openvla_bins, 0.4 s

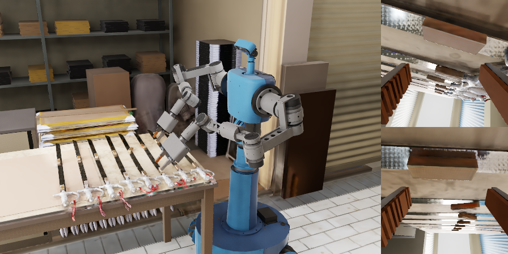R -194 59 2088, -58 81 4, 40 32 -86, 60. L -144 175 1739, -68 73 5, 47 49 -74, 55. Camera 806, 0 -94 -34

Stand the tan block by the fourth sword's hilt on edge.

118 130 119 131 119 119 217 120 126 123 177 102 107 205
